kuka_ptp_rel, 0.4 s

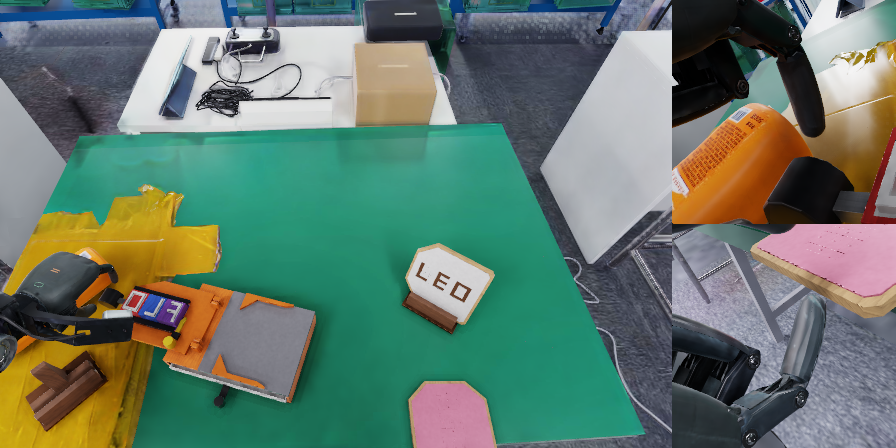R joints 43 1 2 -108 -61 -23 10, 169 -274 38, 91 40 -9, -6 -9 -99, 31, tips 76 129 62, 55 132 144, 33 95 74, 11 104 76, -11 113 68. L joints -35 40 -46 -58 -44 4 -13, 478 392 81, 29 -3 -96, -81 53 -26, 47, tips 52 -122 99, 2 -144 152, -10 -96 73, -31 -98 75, -50 -97 68. Camera 153 -23 734, 59 -2 -81, -2 -100 1

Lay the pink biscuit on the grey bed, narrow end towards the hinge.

R: GRIP(29.7)
L: PTP_REL {A1 -1.06, A2 -3.90, A3 -0.79, A4 8.65, A5 -1.29, A6 4.72, A7 -2.74}
L: GRIP(52.0)
